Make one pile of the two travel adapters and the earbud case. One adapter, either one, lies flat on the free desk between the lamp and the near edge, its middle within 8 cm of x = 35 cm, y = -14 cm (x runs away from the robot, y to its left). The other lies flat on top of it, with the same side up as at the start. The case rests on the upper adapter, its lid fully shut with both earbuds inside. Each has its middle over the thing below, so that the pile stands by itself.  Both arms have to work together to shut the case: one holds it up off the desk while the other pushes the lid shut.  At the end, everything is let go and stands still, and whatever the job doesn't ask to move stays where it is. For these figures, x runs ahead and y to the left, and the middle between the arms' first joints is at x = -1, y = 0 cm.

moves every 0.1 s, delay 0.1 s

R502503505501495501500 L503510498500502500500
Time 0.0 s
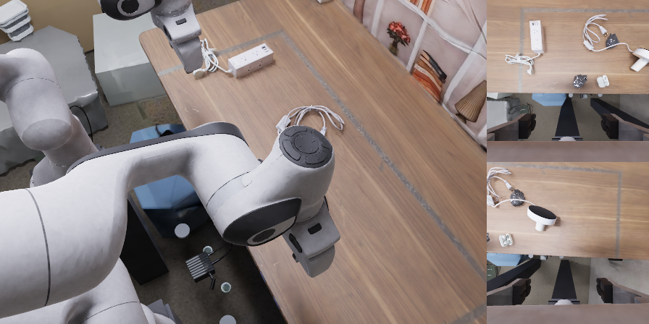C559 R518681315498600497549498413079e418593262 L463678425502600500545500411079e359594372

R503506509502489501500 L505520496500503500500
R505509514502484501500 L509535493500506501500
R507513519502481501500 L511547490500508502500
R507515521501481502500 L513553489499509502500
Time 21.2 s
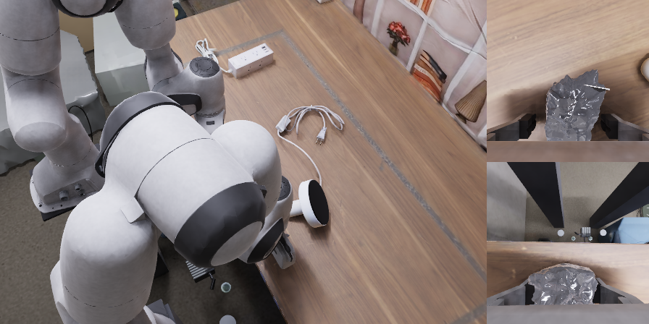C559 R514750340500600500454500589055e483600303 L476750417500600499511499401078e432600403

hold
hold
hold
hold
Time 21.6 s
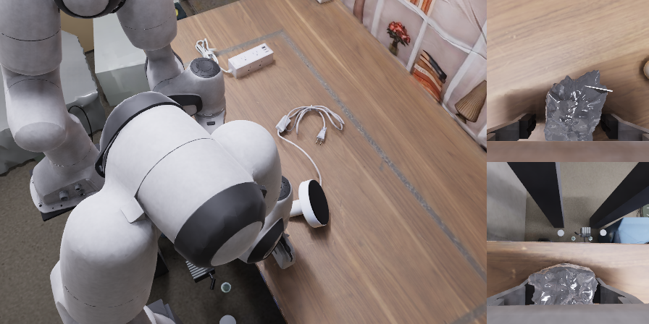C559 R514750340500600500454500589055e483600303 L477751417500600499512499401078e432601403

hold
hold
hold
R499501500 L500498500501500500494
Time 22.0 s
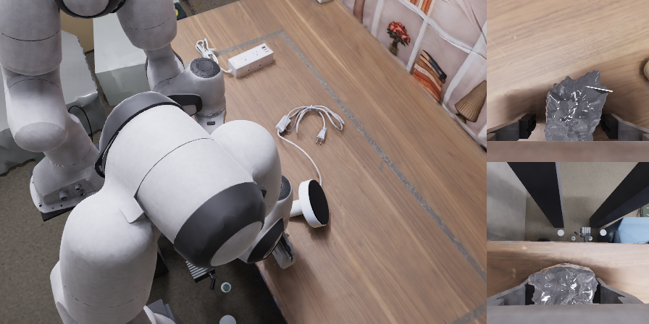C559 R514750340500600500454500589055e483600303 L477751417500600499512500401078e432601403

R499503500 L500498500501500500494
R499503500 L500498499500500500489
R499503500 L500499499500500500489
R499503500500501500523 L500498499500500500489
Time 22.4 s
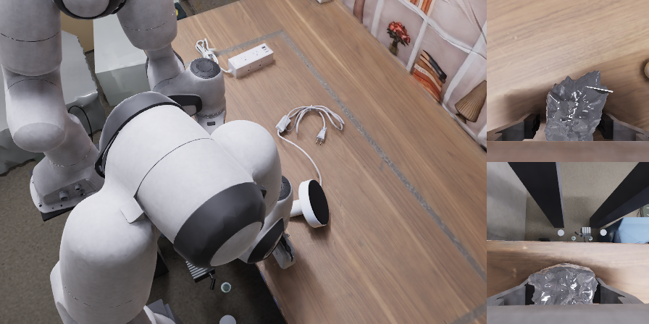C559 R514750340500600500454500589055e483600303 L477751417500600500512500401062e432601403

R499503500500501500523 L500497499500500500489
R499501501500501500518 L500485499500500500489
R498500501 L500473499500500500494
R498488501 L505456487500499500489
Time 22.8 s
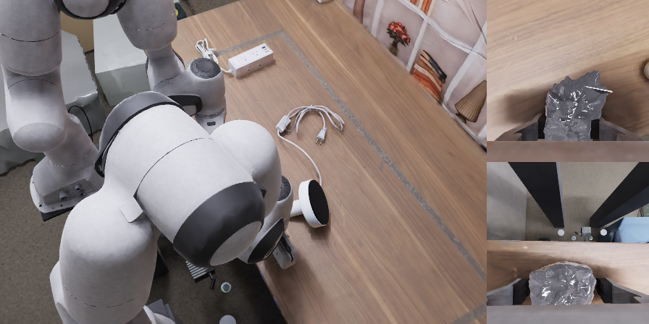C559 R515750339500600500454500589078e482600303 L477750417500600500512500401042e431600402

R498476501 L510441474500497500494
R500462498499503502500 L514444461500497500494
R501451494498505504500 L514453453499497500494
R502445489497507505500 L512466451499497500504
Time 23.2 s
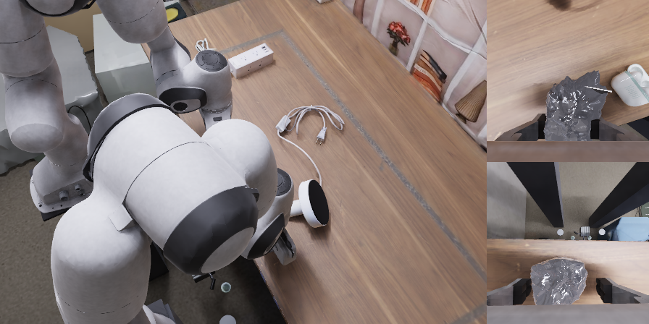C559 R515745341500600500455500589078e479597300 L482739412500600501514501401042e423595397

R501457489498505503500 L504480465
R501459487498505504500 L505488467499497501500
R501461486498506506500 L507490466499497502500
R503458485498507508500 L512489460499497502500
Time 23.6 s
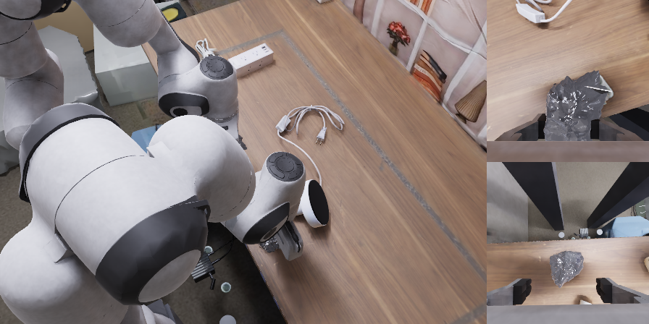C559 R517731339497600498460501592078e466591292 L486733400501600501516501401042e418592392

R503467490499505506500 L511490467
R507464490500506506500 L513491465499498501500
R509464489500507507500 L514494464
R511460487500508509500 L516496460500497501500
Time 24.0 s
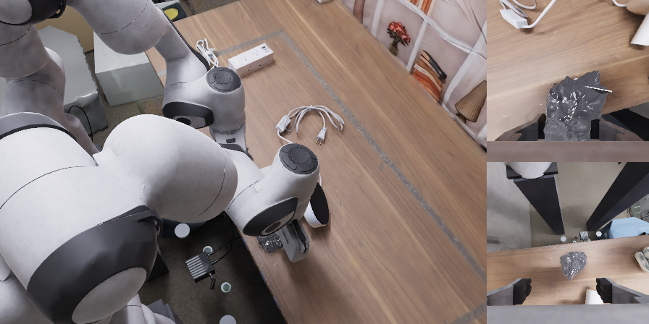C559 R519721334493600495466502594078e456588287 L490731390501600500519500402042e418592389

R510469491501506507500 L512498468
R515474487501507508500 L514501466
R519480482501507508500 L516503465499498503500
R524483476501509510500 L519504460499498503500
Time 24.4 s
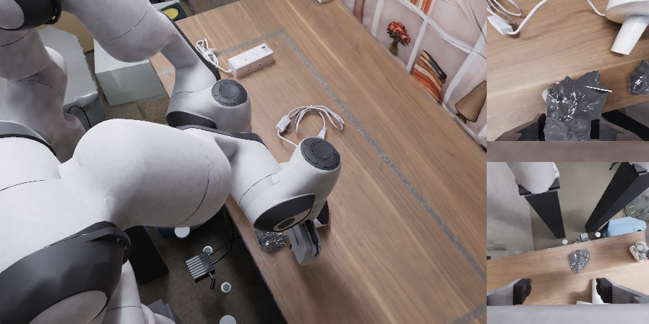C559 R523712330488599494474503596078e450587284 L495730380502600501521500402042e419592387

R520488482502506509500 L515504468499498503500
R523496481502506509500 L516505466
R525504480501506509500 L516505465500498502500
R529511477501507510500 L519505460500498502500
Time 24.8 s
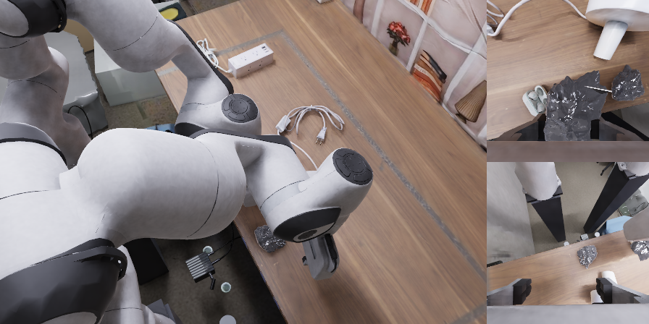C559 R530707322483598495482502598078e452587282 L499730370502600500524500403042e423594385

R524512483501505509500 L515505468
R525521483501505509500 L516507465500499503500
R525528484500505510500 L517509464500498503500
R527534482500506510500 L519510459500498503500
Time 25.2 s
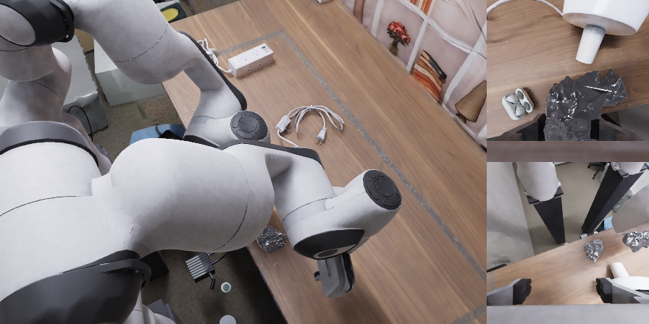C559 R536710314477597497490501600078e458588282 L504731360502600500526500403042e427596382

R522528487500504509500 L515508468
R519526490501503508500 L515513469500498502500
R515522495501501506500 L513516473
R512518497501500505500 L513517475500498502500
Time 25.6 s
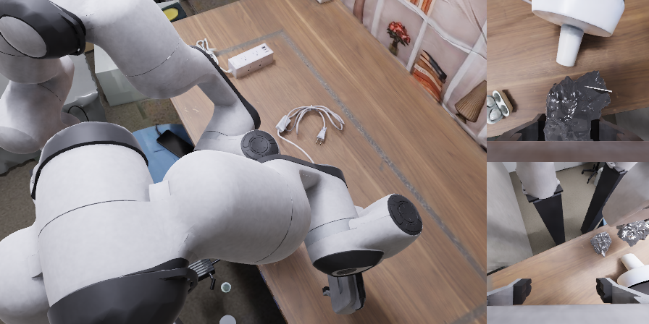C559 R542717309471596498497501600078e469590283 L508733350501600500528500404042e432600379

R511516498501500505500 L512517476
R510514498501500504500 L511514481
R508511499501499504500 L509514487
R506508500502499503500 L506513493
